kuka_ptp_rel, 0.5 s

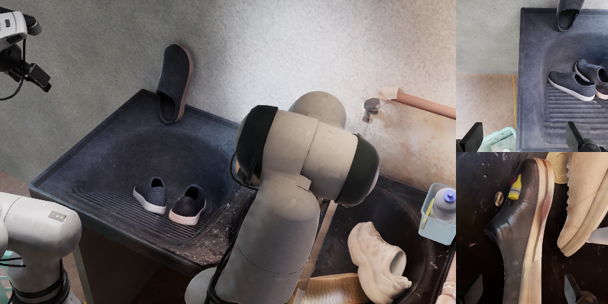R joints -29 17 42 -137 -9 133 47, 407 -132 -51, -28 2 -96, -45 -88 11, 89. L joints 15 -55 25 -148 6 119 31, 309 480 312, 47 0 -88, 0 -100 0, 89. Camera -465 -487 1085, 66 37 -65, 49 -87 0

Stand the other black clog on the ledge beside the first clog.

R: PTP_REL {A1 1.25, A2 1.76, A3 -1.55, A4 -0.28, A5 -1.64, A6 1.64, A7 1.10}
R: GRIP(89.2)
